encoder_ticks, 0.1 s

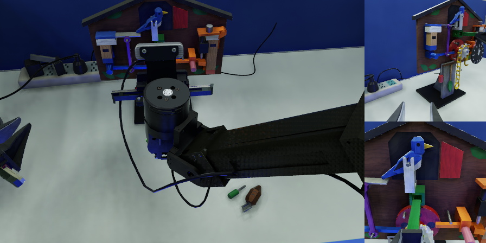R joints 49 115 73 45 50 -2, 453 17 236, 100 0 0, 0 -100 0, 15. L joints 17 97 21 92 54 -11, 366 269 188, 79 -60 14, -61 -79 0, 22. Camera -43 22 618, 68 -6 -73, -9 -100 0
2610,3360,2883,2564,2618,2020,15,2243,3148,2289,3098,2660,1919,22

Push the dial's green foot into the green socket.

2606,3364,2887,2565,2614,2020,0,2243,3148,2289,3098,2660,1919,21
